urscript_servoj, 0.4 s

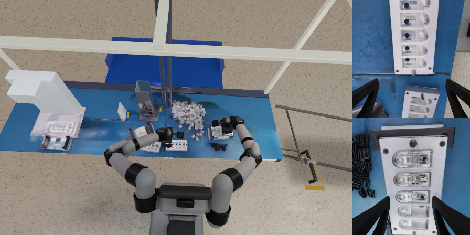R joints -50 38 -54 -58 -12 1 -68, 522 -285 70, -4 12 -99, 100 7 -3, 56. L joints -47 42 -68 -109 -4 53 -55, 407 95 87, 0 -14 -99, -100 -4 1, 89. Camera -99 39 1352, 48 1 -88, 6 -100 2
servoj([-0.8664, 0.6698, -0.9367, -1.0147, -0.2133, 0.0146, -1.1897]) # right
rq_move(96) # right
servoj([-0.8225, 0.7266, -1.1792, -1.9065, -0.0708, 0.9261, -0.9593]) # left
rq_move(4) # left

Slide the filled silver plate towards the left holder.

servoj([-0.8970, 0.7124, -0.9602, -1.0774, -0.1740, 0.0277, -1.1959]) # right
rq_move(0) # right
servoj([-0.8419, 0.8183, -1.1651, -1.9440, -0.0436, 0.8772, -0.9830]) # left
rq_move(0) # left
